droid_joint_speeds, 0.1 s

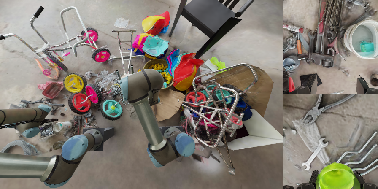R joints 113 -21 121 -211 -83 -48, 408 47 189, 27 25 -93, -93 32 -18, 49. L joints 149 -45 121 -162 -93 53, 144 774 282, 1 -9 -100, -12 99 -9, 58. Camera 147 -62 1290, 23 -1 -97, -2 -100 1

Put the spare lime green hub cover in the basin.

[-0.50, -0.27, 0.16, 0.18, -0.07, 0.09, 0.90, -0.47, -0.33, 0.27, 0.25, -0.21, -0.45, 0.27]
